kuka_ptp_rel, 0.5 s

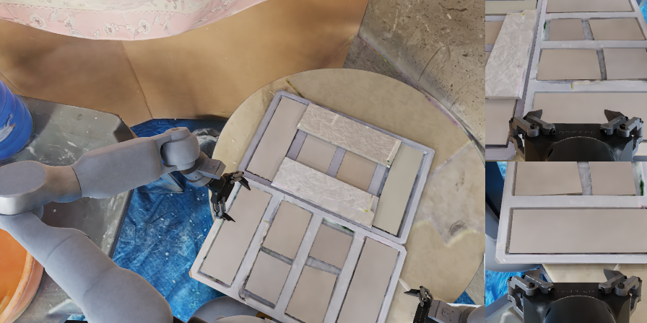R joints -7 1 -58 120 17 -19 -55, 272 -293 102, 1 34 -94, 100 -1 1, 102. L joints -7 -12 71 -106 -35 11 51, 360 198 119, 0 -59 -81, -100 1 -1, 101. Camera 73 68 1261, 33 15 -93, 42 -91 0

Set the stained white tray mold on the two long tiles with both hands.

L: PTP_REL {A1 2.61, A2 12.53, A3 2.63, A4 -0.34, A5 3.48, A6 -13.05, A7 2.92}
L: GRIP(101.8)
